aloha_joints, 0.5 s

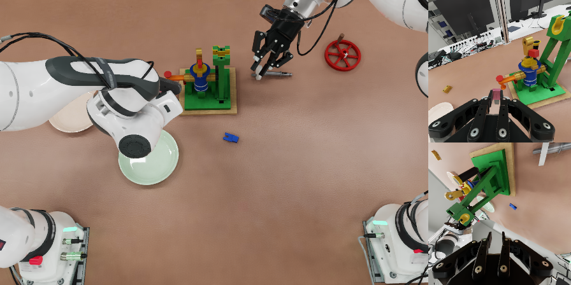R joints 19 35 4 -90 49 88 7, 441 -113 220, -68 55 -49, -24 -79 -57, 30. L joints -24 5 -24 -144 103 144 -120, 426 186 147, 76 -3 -64, -23 -95 -23, 21. Camera -66 13 1039, 33 1 -94, -2 -100 -2
[-0.421, 0.086, -0.413, -2.511, 1.797, 2.514, -2.088, 0.24, 0.324, 0.610, 0.074, -1.578, 0.850, 1.529, 0.115, 0.34]

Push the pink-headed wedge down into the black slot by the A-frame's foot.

[-0.799, 0.720, -0.487, -2.005, 1.938, 1.706, -2.576, 0.00, 0.324, 0.610, 0.074, -1.578, 0.851, 1.529, 0.115, 0.33]
